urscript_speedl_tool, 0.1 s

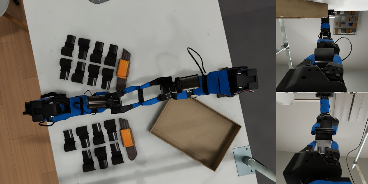R 13 560 4, -99 -10 -10, 10 1 -99, 40. L -2 586 -7, 99 -2 10, -10 -1 100, 41. Camera 710, -1 100 2, 100 1 0

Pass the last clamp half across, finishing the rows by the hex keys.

speedl(in_tool([0.000, 0.000, 0.000, 0.00, 0.00, 0.00]), a=5) # right
rq_move(207) # right
speedl(in_tool([0.000, 0.000, 0.000, 0.00, 0.00, 0.00]), a=5) # left
rq_move(215) # left
